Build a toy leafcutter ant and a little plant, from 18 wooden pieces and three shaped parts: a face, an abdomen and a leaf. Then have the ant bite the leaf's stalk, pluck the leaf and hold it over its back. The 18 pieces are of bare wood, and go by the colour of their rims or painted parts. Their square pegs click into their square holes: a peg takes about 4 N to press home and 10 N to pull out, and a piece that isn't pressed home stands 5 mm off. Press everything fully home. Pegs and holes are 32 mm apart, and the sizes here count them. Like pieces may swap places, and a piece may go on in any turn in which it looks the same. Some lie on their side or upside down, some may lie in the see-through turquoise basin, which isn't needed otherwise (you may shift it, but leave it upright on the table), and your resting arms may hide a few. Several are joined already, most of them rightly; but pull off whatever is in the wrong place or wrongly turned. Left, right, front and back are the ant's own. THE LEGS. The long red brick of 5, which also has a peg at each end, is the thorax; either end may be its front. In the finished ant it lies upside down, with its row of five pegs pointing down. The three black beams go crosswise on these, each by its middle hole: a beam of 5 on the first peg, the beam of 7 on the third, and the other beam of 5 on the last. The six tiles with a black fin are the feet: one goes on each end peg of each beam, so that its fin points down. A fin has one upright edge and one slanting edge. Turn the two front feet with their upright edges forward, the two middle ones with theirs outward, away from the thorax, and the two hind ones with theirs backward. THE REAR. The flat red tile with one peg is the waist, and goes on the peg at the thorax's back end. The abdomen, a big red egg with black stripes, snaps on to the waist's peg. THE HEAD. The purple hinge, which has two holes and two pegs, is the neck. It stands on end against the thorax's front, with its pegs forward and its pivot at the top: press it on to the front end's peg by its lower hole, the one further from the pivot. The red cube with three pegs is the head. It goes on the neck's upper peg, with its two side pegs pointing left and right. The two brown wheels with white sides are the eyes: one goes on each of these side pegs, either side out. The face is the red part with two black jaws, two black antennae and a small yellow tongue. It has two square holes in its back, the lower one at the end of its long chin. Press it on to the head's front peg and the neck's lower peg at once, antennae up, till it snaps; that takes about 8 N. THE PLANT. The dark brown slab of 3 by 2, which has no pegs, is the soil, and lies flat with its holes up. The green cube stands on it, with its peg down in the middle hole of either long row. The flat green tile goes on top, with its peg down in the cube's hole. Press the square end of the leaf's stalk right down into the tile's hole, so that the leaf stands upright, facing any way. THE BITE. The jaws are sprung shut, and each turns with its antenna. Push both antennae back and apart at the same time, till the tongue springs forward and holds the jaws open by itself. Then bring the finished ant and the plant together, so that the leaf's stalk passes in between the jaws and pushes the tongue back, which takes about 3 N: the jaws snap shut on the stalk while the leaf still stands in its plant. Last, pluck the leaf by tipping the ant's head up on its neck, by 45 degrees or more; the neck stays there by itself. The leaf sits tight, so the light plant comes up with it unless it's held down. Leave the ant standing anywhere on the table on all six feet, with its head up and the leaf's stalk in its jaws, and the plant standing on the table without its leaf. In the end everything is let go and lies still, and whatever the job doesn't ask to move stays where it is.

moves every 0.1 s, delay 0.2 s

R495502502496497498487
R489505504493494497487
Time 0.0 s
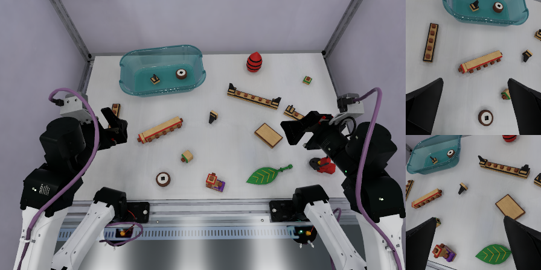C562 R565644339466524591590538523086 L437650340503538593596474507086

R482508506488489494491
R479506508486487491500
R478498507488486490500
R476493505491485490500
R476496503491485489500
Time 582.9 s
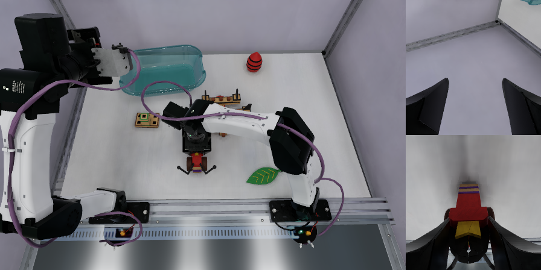C562 R496702342499597524600501502044 L427614368497554584508584447071

R498500501 L516552512484505495500
L515553512484505495500
L514546511486505495500
L514543510487505494500
L514540510487505494500
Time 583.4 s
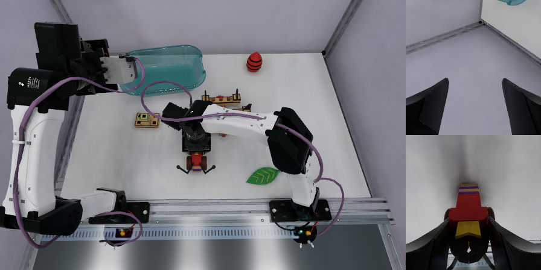C562 R496702343499597525600501501044 L427622369497561579508579440071

L514541510487505494500
L515541510487505495500
L515543510487505495500
L514543510487505495500
L514542509487505495500
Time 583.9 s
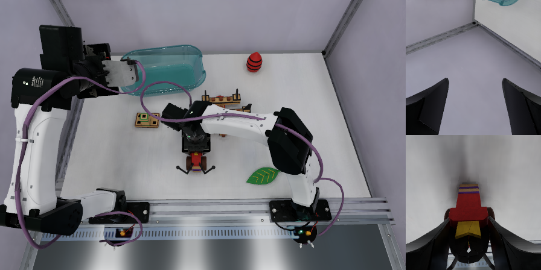C562 R496702343499597526600501501044 L427626369498564577508577437071

L514538509488504495500
L514534509489504495500
L514533509490504495500
L514532509490505495500
L514532510490505495500
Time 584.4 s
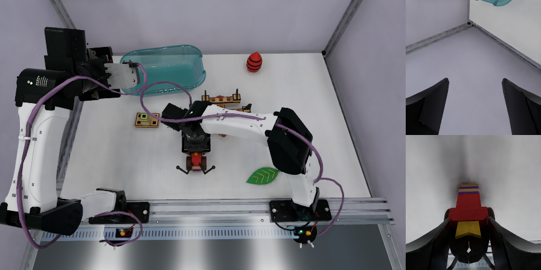C562 R496702343499597526600501501044 L427628369498566575509575435071

L514531510490505495500
L514531509490505495500
L514531509490505495500
L514531509490505495500
L514531510490505495500
L514531510490505495500
L513529509491504495500
L512525508492504496500
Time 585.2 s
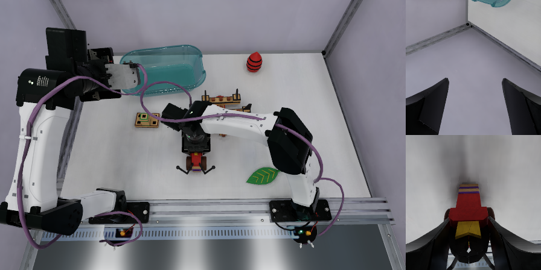C562 R496702343499597526600501501044 L428630369499567574508574433071

L511523507493503496500
L511522507493503496500
L511522507493503496500
L511522507493503496500
L511522507493504496500
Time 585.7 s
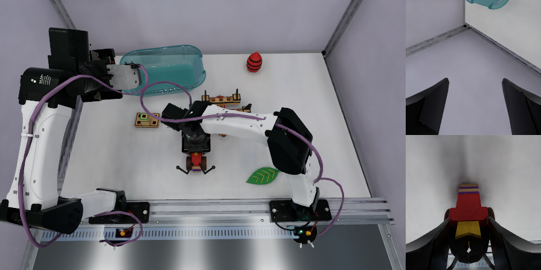C562 R496702343499597526600501501044 L428631369499568574509573433071

L511522507493504496500
L511522507493504496500
L510522508493504497500
L510521508493504497500
L510521507493504497500
L510522507493504497500
L510522507493504497500
L510521508493504497500
R500500501500500500520 L510522507493504497500
R500500500500500500520 L510521507493504497500
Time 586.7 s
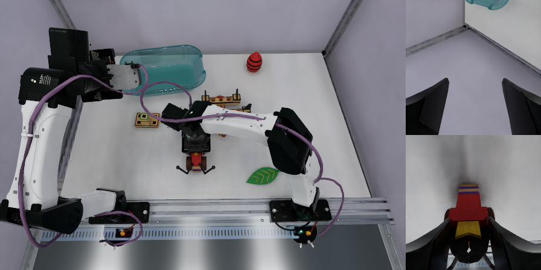C562 R496702343499597526600501501044 L428631369500568574509573433071

R500500500500500500518 L510522507493504497500
L510522507493504497500
L510522508493504497500
L510521507493504497500
L510521507493504497500
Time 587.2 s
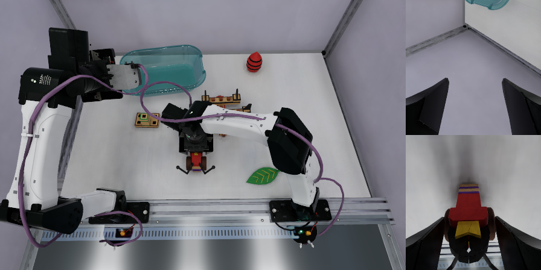C562 R496702343499597526600501501062 L428631369500568574509573433071

R499485498500500501500 L511526511494501494481
R499470497501500502500 L513531515496499492481
R498456495502500504500 L514536519497497489485
R499460494502500503500 L513528518498498491500
R503455490 L515526520502496488500
R507449488 L516527522505494486500
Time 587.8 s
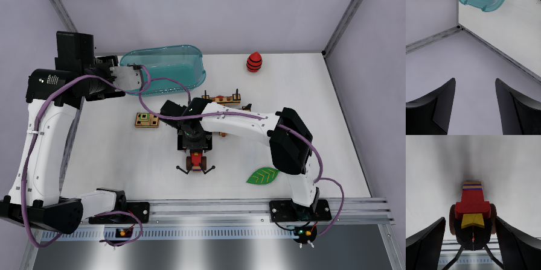C562 R494696343497596527600503501062 L428637371499570572516571431053

R507445489 L516533523504493485500
R511441491501501503500 L516527520505493485500
R516440493 L516518519507494486500
R519444493500501502500 L515513515507496488500
R523443498501501504500 L513513513506496488500
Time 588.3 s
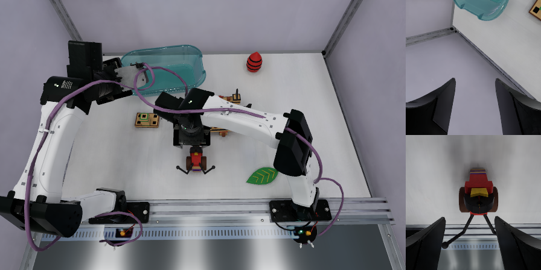C562 R493683341495596527600504501062 L430645375500566575531571437053

R528446501501501505500 L513515513506496488500
R527455502500501504500 L513516512505497490500
R530454506500501505500 L515527514505495486500
R533455507500499505500 L518535517506492482500
R527465501499498504500 L519543517508490478500
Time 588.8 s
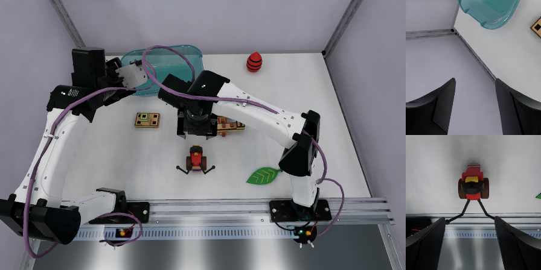C562 R497668344492595530600509498062 L431647376501560580542573445053

R520472497499497504500 L521545517509489476500
R512480492499496503500 L520541516511489474500
R507485491499496503500 L520536515512488473500
R506486492499496503500 L520534512513489472500
R505486492499496503500 L520535509513489472500
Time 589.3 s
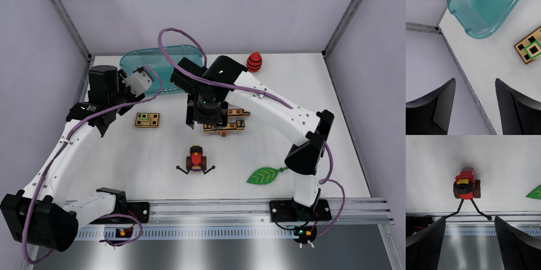C562 R503663346491595530599511496062 L435666378500553585567562460053

R505486492499496503500 L520535505513490472500
R505486492499496503500 L519533502513491472500
R505486493499497503500 L518530499513491471500
R505486493499497503500 L517529497513492471500
R505486493500497503500 L516527494513492470500
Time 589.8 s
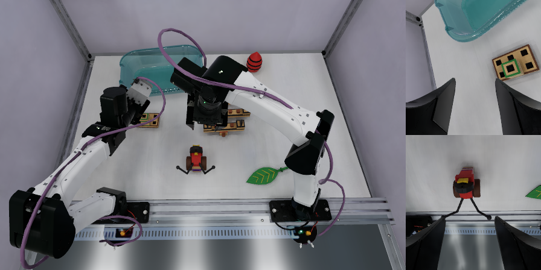C562 R503663346491595529599511497062 L438681377500543590587544478053

R505486493500497503500 L515527491513493470500
R505486493500497503500 L514526487512493470500
R505486494500497503500 L514524486512494471500
R505486494500497503500 L512514491510497477500
R505486494500497503500 L511513495508498481500
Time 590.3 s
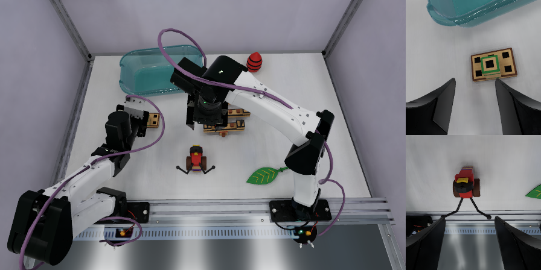C562 R503663346491595529599510497062 L440694371501533594598518493053

R505486493500497503500 L510513497506499483500
R505486494500497503500 L509519496504499485500
R505486494500497503500 L508521494502500489500
R504488494500497502500 L507515499502501492500
R504489495500498502500 L508508504503502494500
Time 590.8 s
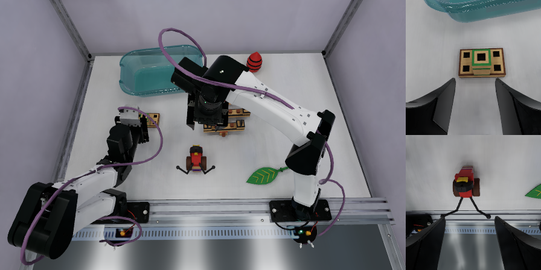C562 R503662345490595529599511498062 L441699369500529596600504499053

R504489495500498502500 L508508506503503496500
R504489496500498503500 L508509505502503497500
R503489495500498503500 L507508505502504498500
R503489495500498503500 L507506505502504498500
R503489496500498502500 L506505505502504498500
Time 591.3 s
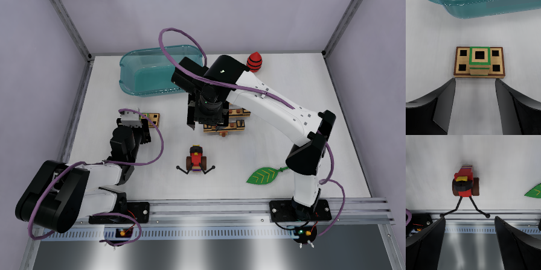C562 R503662345490595529599511498062 L442702372500528596600501500053

R503489496500498502500 L506504503502504498500
R503490496500498502500 L507502502502504498500
R503491496500498502500 L508500500502504498500
R503492495 L508501499501504498500
R503492495 L507503499500504498500
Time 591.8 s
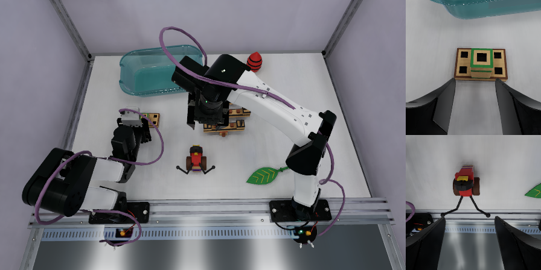C562 R503661345490595529599511498062 L441703373499526596600500501053

R503492495 L507503499500505499500
R504492496 L507503499500505499500
R504492496 L508503498500505499500
R504492496 L508503498500505499500
R503492496 L508503499500505499500
R503492495 L508503498500505499500
R503493496 L508503498500505499500
R503493496 L508503498500505499500
R503493496 L508503498500505499500
R503494496 L508503499500505499500
R503493496 L507504498500504499500
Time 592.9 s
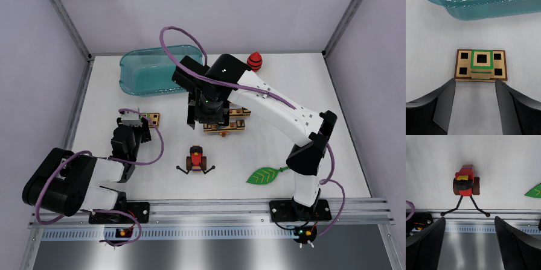C562 R503661345489595529599512498062 L442702373500526597600500500053

R503493496 L505504498500503499500
R503494496 L504504498
R503494496 L503505497
R503494496 L503506497
R503494496 L503506496
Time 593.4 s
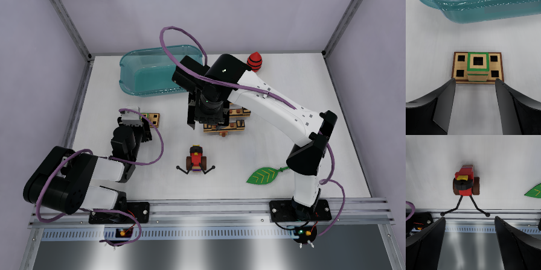C562 R503661345489595529599512499062 L443702374501525597600499499053

R502494496 L503506496
R502495496 L503506496
R502495497 L503506496
R502496497 L503506496
R502497498 L503506496
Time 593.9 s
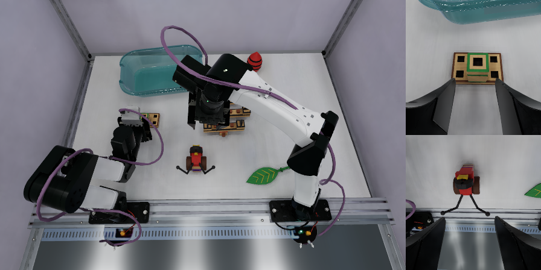C562 R503660345489595529599512499062 L443702374502524597600499499053

R502496497 L503512503
R502496498 L503516508
R502496498 L503518512
R502496498 L502507514
R502496498 L502494518506501499500
R502496498 L503489520507501498500
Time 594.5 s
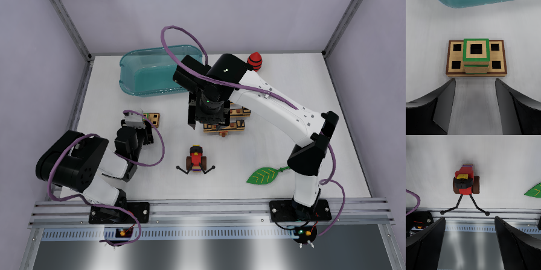C562 R504660345489595529599512499062 L443711374503532595600500497053

R501496498 L503490520506501499500
R501497498 L502494518505500499500
R501497499 L502496516504500500500
R501497499 L501497514504500500500
R501497499 L501496514504500500500
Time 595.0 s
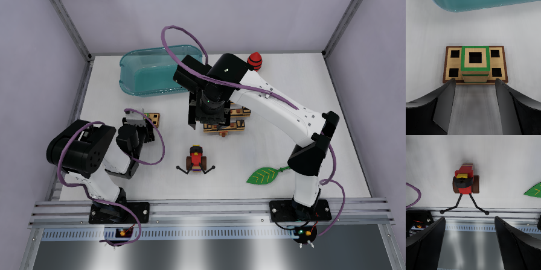C562 R504660344489595529599512499062 L444712378503529596600499497053

R501497499 L500493512504500500500
R501497499 L500494510
R501497499 L500494508
R501498499 L500494507
R500498499 L500495507
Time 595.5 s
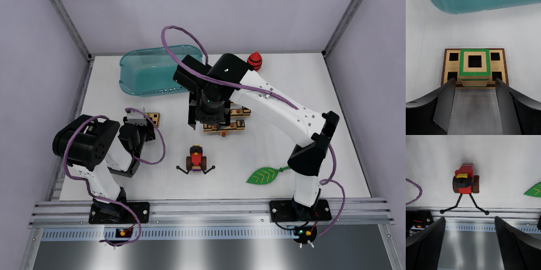C562 R504660344488595529599512500062 L444712379503528596600499497053

L500494508
L500494507
L500495507
L500495507
L500495507
L500495507
L500495507
L500495507
L500495507
L500496506
L500497505
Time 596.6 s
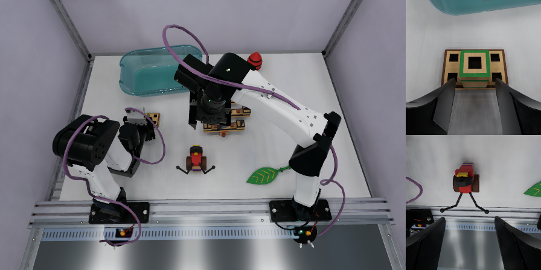C562 R504659344488595529599513500062 L444711380503527596600499497053

L500497505
L500497505
L500497505
L500497505
L499497505
L499498504
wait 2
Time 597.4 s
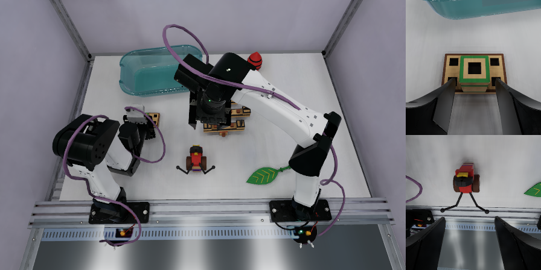C562 R504659344488595529599513500062 L444711381503526596600498497053

hold
L500500500500501501465
L500500500500500501465
L500500500500500500475
L500500500500500500488
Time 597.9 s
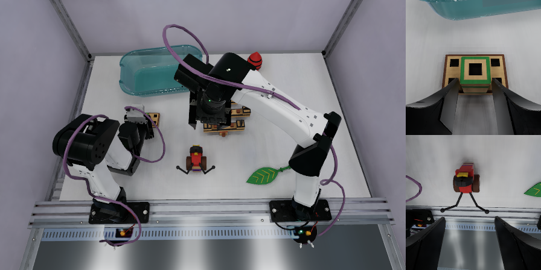C562 R504659344488595529599513500062 L444711381504526596600499497031

L500500500500500500488
L500500500500500500488
R508502501500496498465 L501485504502500500490
R515503502500491496465 L502470507504500499490
R516503502500491495474 L502468507504500499490
R526505502499486493500 L503459505504501500490
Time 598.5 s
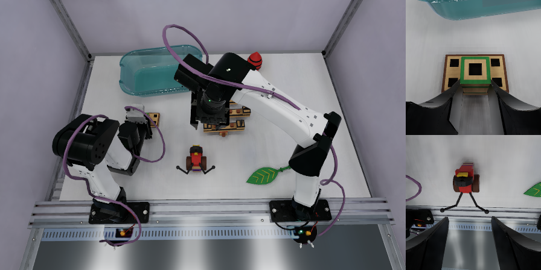C562 R505659344488595529599511503029 L444707382504525597600498497031

R534504501500482492500 L503463500
R543500499501478491500 L512468497498508506490
R547494498503476493500 L521468497498513510490
R544494498503474493500 L530478496498518514490
R543499499502473492500 L535487494498521516490
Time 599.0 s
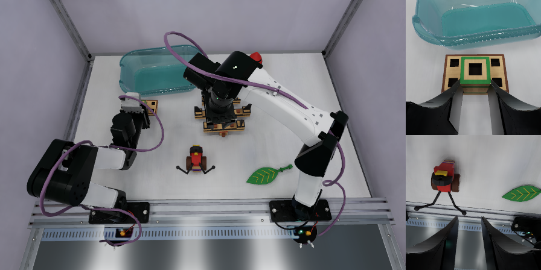C562 R515661345492596526598503520028 L445690385507516598600500493031

R539505500500473491500 L537487493500522516490
R538511501499472490500 L537483494503522516490
R537512500498472490500 L537476494506523515490
R537511500499472491500 L538472493508523515490
R535509499499472493500 L537471490508523514490
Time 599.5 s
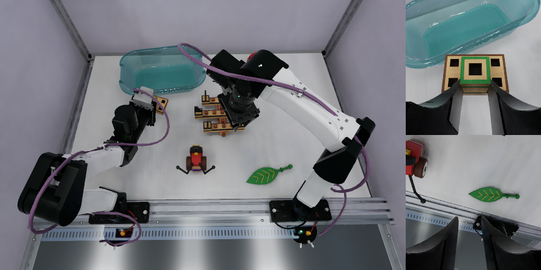C562 R531661345495597523587493548028 L457685384527520594594517469031

R535510499499472493500 L537471488509523514490
R534512499499471493500 L536472487510523514490
R532515499498471493500 L535472485510522514490
R531519498498471494500 L535474484511522513490
R530521498498471494500 L535473482512523513490
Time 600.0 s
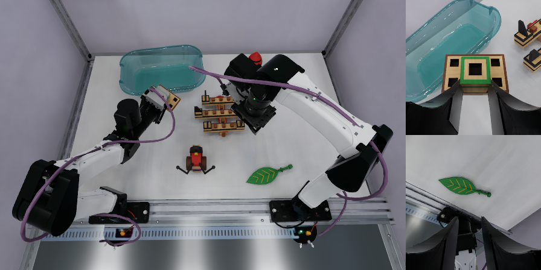C562 R546665343499598518565487575028 L470676382549518585577537448031

R529524497498471495500 L534477481512523512490
R528525497498471495500 L534481481512523512490
R527528497497471496500 L535486480512523512490
R526530497497471496500 L535489479512523511490
R524531496497471497500 L534488477513523510490
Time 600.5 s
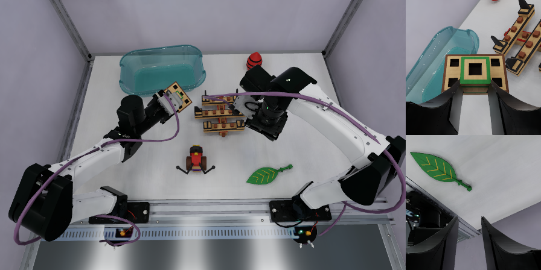C562 R558673341503599513538487592028 L482671377567517572555554436031

R523532494497471497500 L533487477513522509490
R522533493497471498500 L532486476514522509490
R521534492496471498500 L532483475515523508490
R520535491496471498500 L531483474516523507490
R519536490496471498500 L530482473517523506490
